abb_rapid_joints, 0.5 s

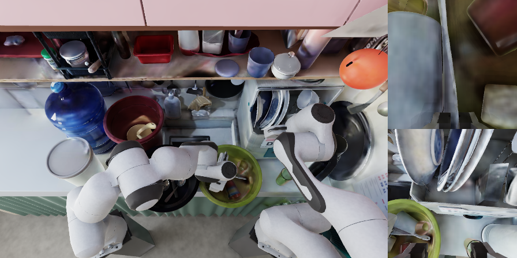R joints -45 -55 -7 -159 -6 120 43, 326 -391 403, 27 2 -96, 9 -100 0, 39. L joints -11 33 4 -118 33 149 60, 283 -135 65, 31 9 -95, -91 32 -27, 7. Camera -135 -12 1233, 51 0 -86, 0 -100 0
T_ROB_R: MoveAbsJ [-44.7,-54.7,-7.1,-158.7,-5.7,120.2,43.4], vmax, fine, tool0;
T_ROB_R: g_MoveTo 38.7;
T_ROB_L: MoveAbsJ [-10.9,32.6,4.0,-117.7,33.1,149.5,59.7], vmax, fine, tool0;
T_ROB_L: g_MoveTo 6.9;

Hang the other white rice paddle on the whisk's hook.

T_ROB_R: g_MoveTo 38.5;
T_ROB_L: MoveAbsJ [-10.3,31.8,3.2,-117.9,32.0,148.6,60.9], vmax, fine, tool0;
T_ROB_L: g_MoveTo 0.0;
